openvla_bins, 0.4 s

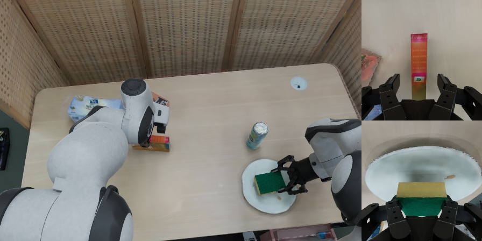R 354 223 1037, -64 46 62, 19 87 -45, 57. L -120 56 1059, 2 45 89, -11 89 -45, 62. Camera 1079, -2 -45 -89

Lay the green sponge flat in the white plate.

128 131 134 128 128 128 50 128 134 139 128 128 128 187
